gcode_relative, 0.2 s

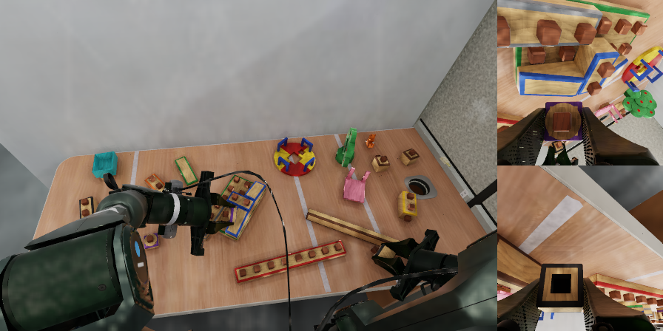R 155 -280 41, 53 46 -71, -66 75 -1, 31. L 263 50 85, 21 -70 -68, 87 -19 46, 30. Camera -31 33 657, 59 -6 -80, -10 -100 0

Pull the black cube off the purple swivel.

T1 G91 G1 X0.0 Y0.7 Z-4.5 A0.4 B0.0 C0.1 S0.0
T2 G91 G1 X0.0 Y0.0 Z0.0 A0.0 B0.0 C0.0 S0.0
